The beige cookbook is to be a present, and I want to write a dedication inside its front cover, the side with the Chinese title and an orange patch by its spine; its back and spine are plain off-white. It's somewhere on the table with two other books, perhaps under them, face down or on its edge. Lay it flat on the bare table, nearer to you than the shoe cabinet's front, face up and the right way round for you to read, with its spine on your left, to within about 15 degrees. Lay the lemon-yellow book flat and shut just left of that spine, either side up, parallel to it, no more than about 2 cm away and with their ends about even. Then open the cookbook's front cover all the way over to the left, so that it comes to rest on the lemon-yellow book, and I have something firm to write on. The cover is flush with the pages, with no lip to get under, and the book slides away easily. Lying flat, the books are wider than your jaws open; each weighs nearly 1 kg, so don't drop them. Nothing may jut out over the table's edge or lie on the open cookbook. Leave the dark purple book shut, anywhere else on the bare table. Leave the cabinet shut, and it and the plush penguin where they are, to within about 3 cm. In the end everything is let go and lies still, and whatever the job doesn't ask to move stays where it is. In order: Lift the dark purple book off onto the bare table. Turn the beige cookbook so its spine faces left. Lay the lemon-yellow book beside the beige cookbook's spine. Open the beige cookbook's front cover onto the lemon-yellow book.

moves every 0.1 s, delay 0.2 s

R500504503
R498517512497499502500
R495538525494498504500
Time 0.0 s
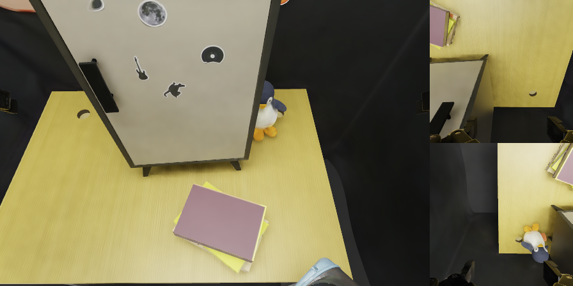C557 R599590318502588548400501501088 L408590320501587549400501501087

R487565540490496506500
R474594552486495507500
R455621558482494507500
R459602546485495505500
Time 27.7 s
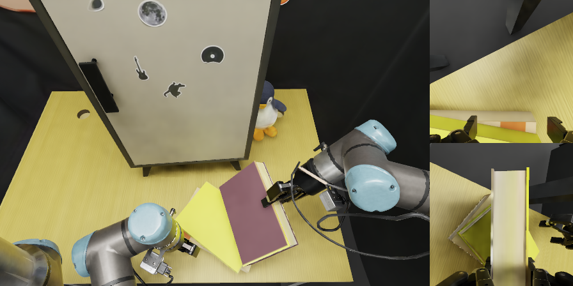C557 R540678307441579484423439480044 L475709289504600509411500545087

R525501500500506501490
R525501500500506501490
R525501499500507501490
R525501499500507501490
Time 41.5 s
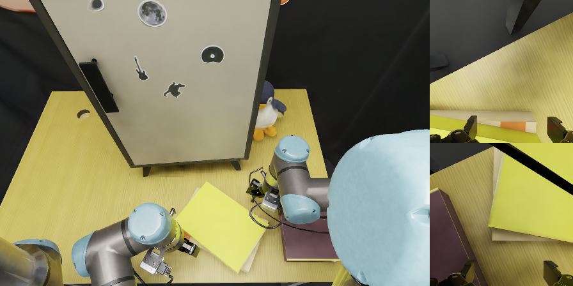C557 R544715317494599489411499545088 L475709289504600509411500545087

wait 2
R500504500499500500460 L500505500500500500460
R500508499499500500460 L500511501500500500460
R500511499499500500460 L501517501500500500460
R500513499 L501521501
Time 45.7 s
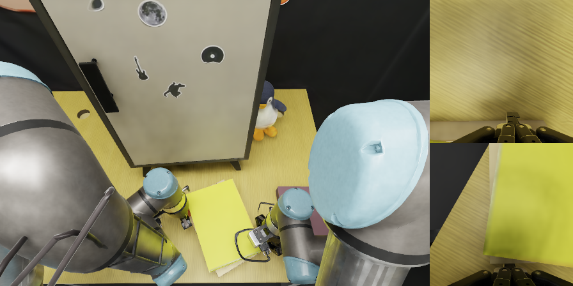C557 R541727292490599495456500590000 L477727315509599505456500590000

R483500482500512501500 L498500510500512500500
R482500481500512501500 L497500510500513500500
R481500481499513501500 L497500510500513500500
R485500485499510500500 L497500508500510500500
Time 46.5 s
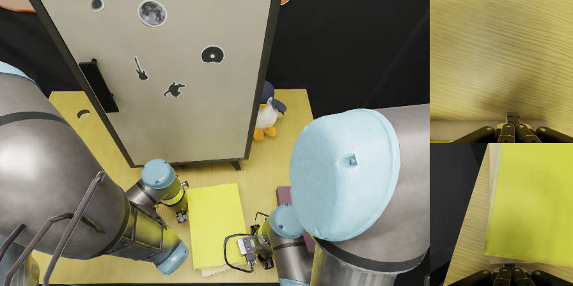C557 R534727285489599497474500597000 L476727319510599503474500597000

R479500485500511501500 L496501509500511500500
R479500485500511501500 L496501509500511500500
R479500486499511501500 L496500509500511500500
R478500487499511500500 L496500509500511500500
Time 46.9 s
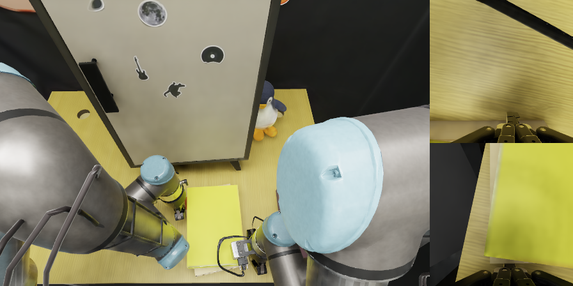C557 R530727282488599498482499598000 L475727321510599502482500598000

R478500487499511500500 L496500509499511500500
R477500489500511500500 L496500509499511500500
R477500489500511500500 L496501509499512500500
R477500490500511500500 L496501509500511500500
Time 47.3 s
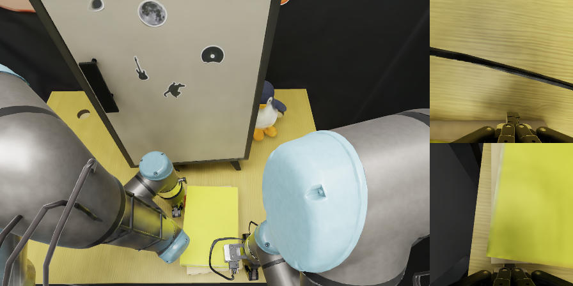C557 R524727279488599499492500600000 L474727323510599501492500600000

R487496493500509500500 L493498503501511497500
R497493495500506500500 L490495498501511495500
R506489498500504500500 L487492493501511493500
R510485500 L486489491502513492500
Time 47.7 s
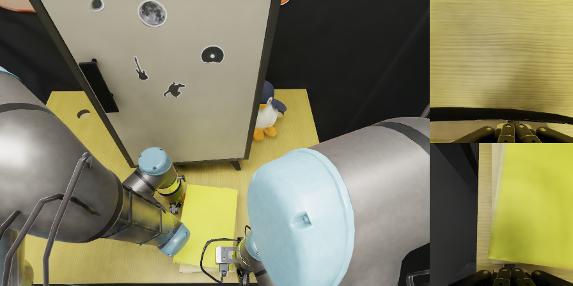C557 R520727276488599500501500600000 L473727325511599500502500600000

R511482502500503499500 L487486490503514491500
R509480504500503499500 L489483490505516490514
R507479505500503498500 L490481489506517489500
R506478506499504498500 L492479490506518489507
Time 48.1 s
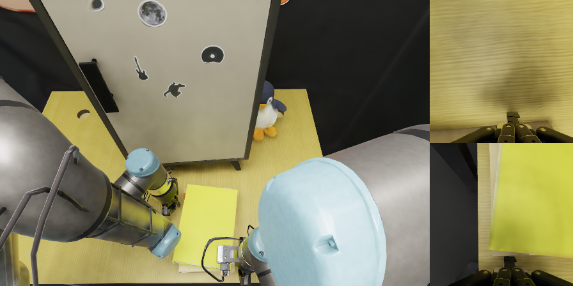C557 R521724276489599501504500600000 L469725323517599500512498599000

R505477507499504498500 L492479490507519488506
R505477509500504498500 L493478490507519488500
R504477509500504497500 L493478490507519488500
R504479511500504497500 L493478490507519488505
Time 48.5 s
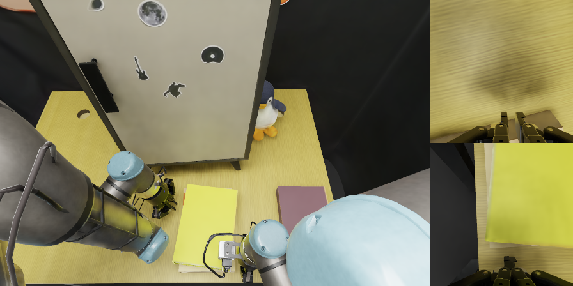C557 R523719277490600500507500600000 L467721321526597501526492596010

R503480512500504497500 L493478490507520488506
R502483513500504497514 L494479490508520488509
R501484514500504498510 L494479490509520488509
R501487516500504498525 L495480490510521487508
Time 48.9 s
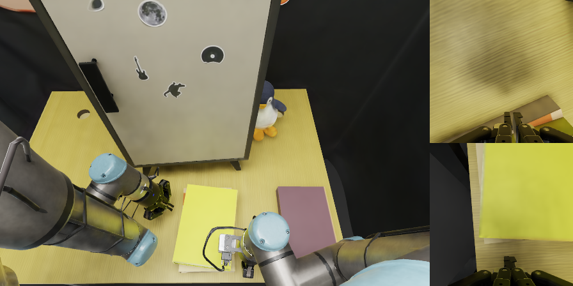C557 R524714280493600501510500599000 L465715318536593501540483590009

R500489518499504498525 L496481491511521487507
R500491520499504498527 L497482491513522487513
R499493521499504498529 L498483492514522486513
R499495517500503498516 L498487494511517489509
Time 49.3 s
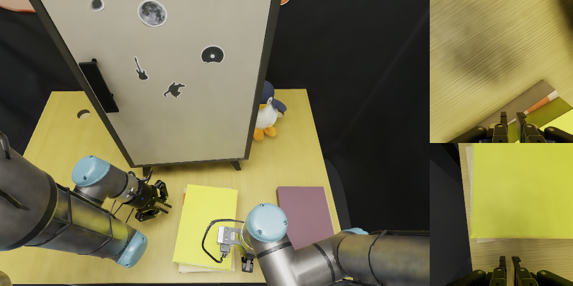C557 R524711283494600501513500599011 L464711316544590501551474582015

R499496517500502498530 L499489495511516490518
R499497516500502498516 L499491495511515490510
R499498515500502498515 L500492495511514491509
R499499515500502498530 L500493495511514490518
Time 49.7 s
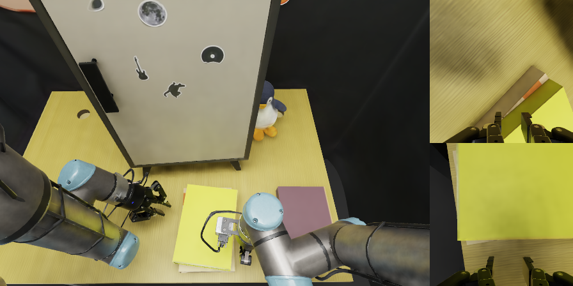C557 R524710288496600500516500599040 L464707314554584502561458567028

R499499514500502499516 L500493496511514491510
R499499513500502499515 L500494496510513491509
R499499512499502499515 L500494497510512492509
R499499511499502499517 L500495497509511492509
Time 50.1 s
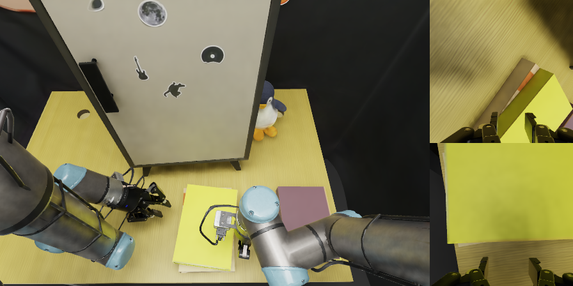C557 R523709292498600501518500598062 L464705313561579503565448556042

R499499511499502499515 L500495497508510493509
R499499510500502499515 L500496497507509494509
R499499509500501499515 L500496497507508494509
R500500508 L500497498506508495500
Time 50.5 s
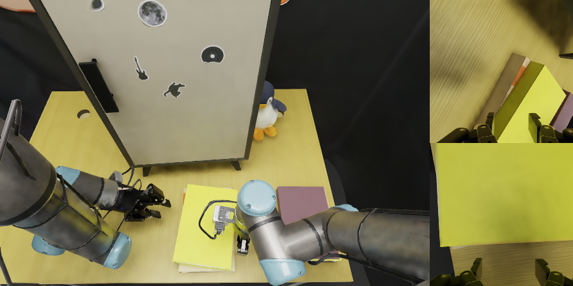C557 R523709294499600500519500598078 L464704312567575503566440545051

R500500507 L500497498506507495500
R500500506500501499500 L500498499505506496500
R500500504 L501497499506507495509
R500500503 L501497499506509494509
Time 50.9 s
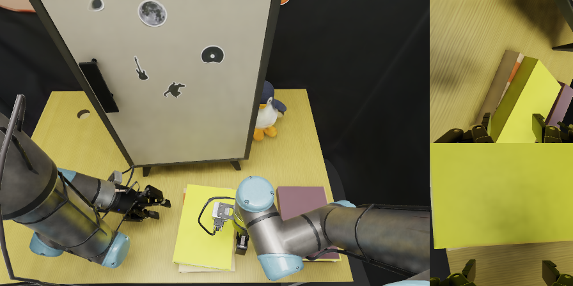C557 R523709296500600500520500598085 L464703312570571502566435537056

R500500502 L501496498507510493509
R500500502 L501496498507511492509
L501497498506509493500
L501497498507510492508
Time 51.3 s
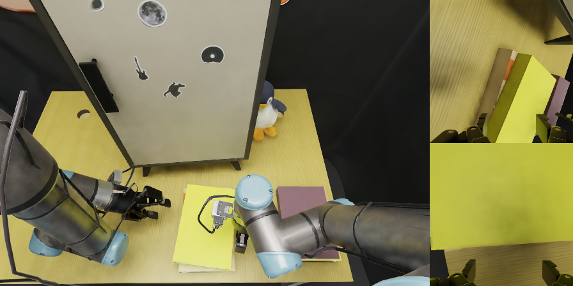C557 R523709297500600500521500598085 L464702311573568501565430529065

L501497498508512491508
L501497498508514490508
L502497498510518488515
L503497498510520486508
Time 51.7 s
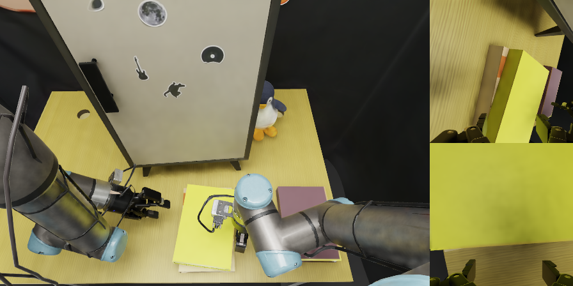C557 R523709298500600500521500598085 L465701311578563498562424519068

L502497499509517488507
L503497499509518487514
L503497499509519486507
L502498500507515488507
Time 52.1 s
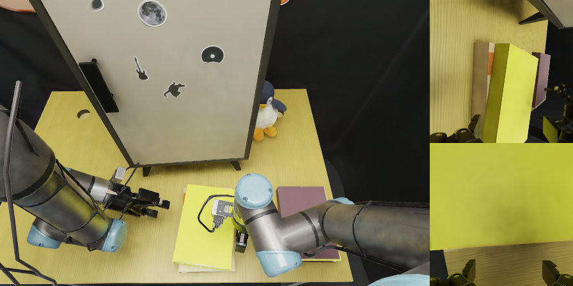C557 R523709298500600500521500598085 L465701310582556491557418506080

L501499500505511491507
L501499500503506495500
L500500500502503497500
hold
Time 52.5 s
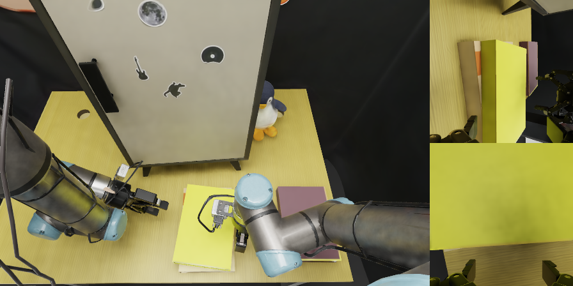C557 R523709298500600500521500598085 L466700310586548482547412492087

hold
hold
hold
hold
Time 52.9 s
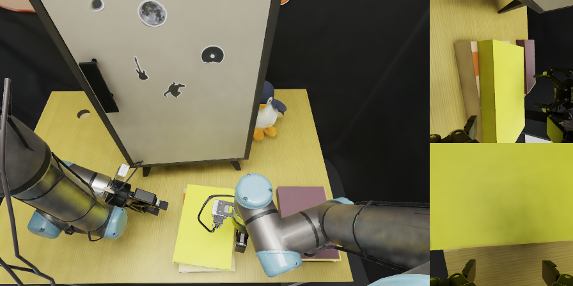C557 R523709298500600500521500598085 L466700310586547481546412490087

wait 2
R500506500
R500511500
R501517500
R501521500
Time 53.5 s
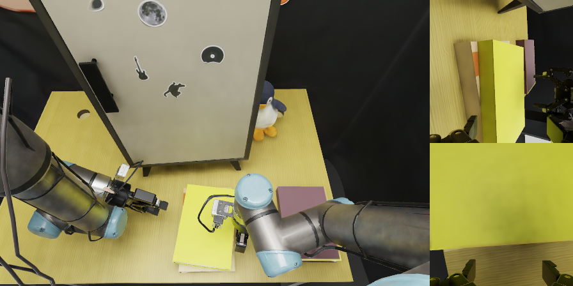C557 R523709298500600500521500598085 L466700310587547481545412490087

R502524500
R502525501
R502525501
R500522501
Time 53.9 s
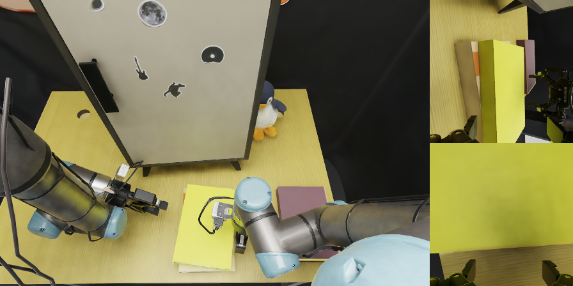C557 R523714298500600500521499598085 L466700310586547482546412490087

R498520501
R494514502
R491510502
R487505504
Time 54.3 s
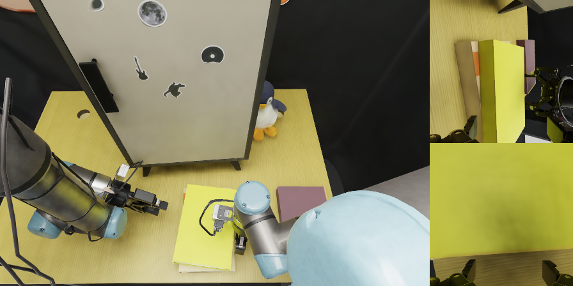C557 R523719298500600500521500598085 L466700310586547482546412490087

R485503504
R482501505
R480501505
R478501506
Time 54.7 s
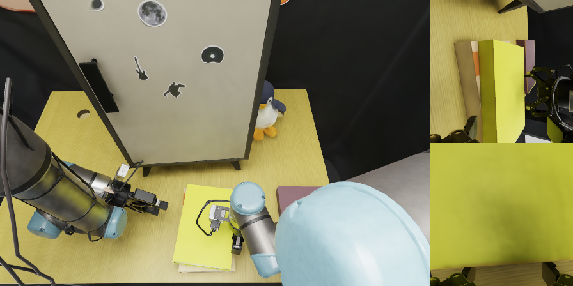C557 R521721298500600500521500598085 L466700310586547481546412490087

R477500506
R476500506
R475500506
R477500505
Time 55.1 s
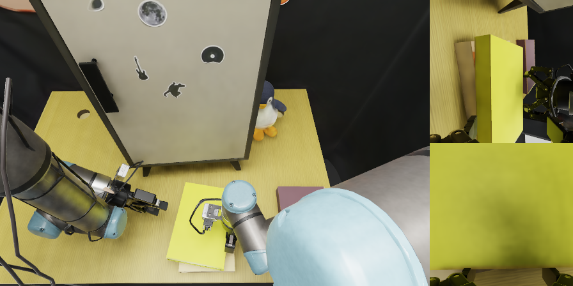C557 R516721300500600500521500598085 L466700310586547481546412490087

R478501505
R478501505
R489499505
R499497504
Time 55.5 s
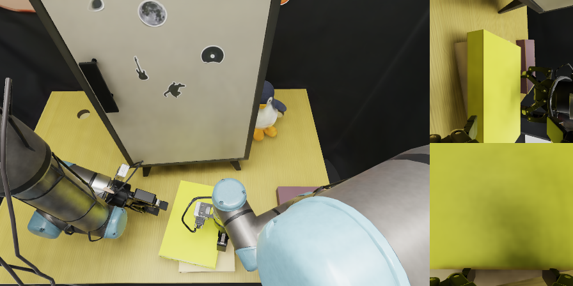C557 R511721301500600500521500598086 L466700310586547481546412490087

R509495504
R516493504
R520492503
R520493503
